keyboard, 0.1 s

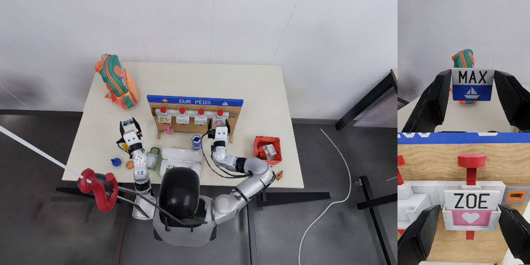R 97 854 494, -1 1 100, 100 2 1, 63. L -297 811 466, -37 -23 90, 92 0 38, 47. Camera 1069, 1 89 46, 100 -1 0

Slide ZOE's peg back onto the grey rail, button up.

R> a1 x1 L> x45
